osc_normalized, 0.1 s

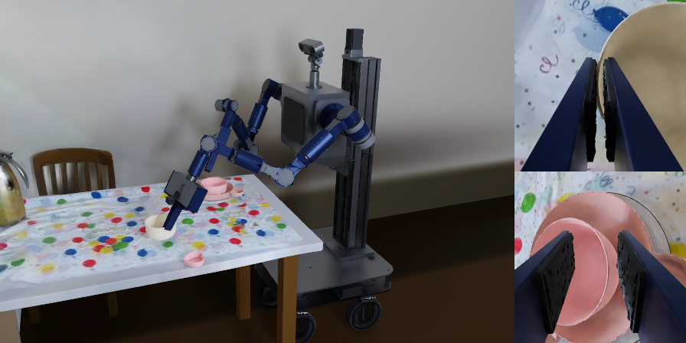R 505 -58 114, 50 43 -75, 1 -87 -49, 26. L 753 367 83, 50 9 -86, 33 -94 10, 3. Base. Camera 975 1884 825, -31 -89 -34, -94 33 0

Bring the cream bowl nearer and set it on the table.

[0.000, 0.000, 0.000, 0.000, 0.000, 0.000, 0.39, -0.079, -0.108, 0.016, 0.002, -0.005, 0.004, 1.00, 0.000, 0.000, 0.000]
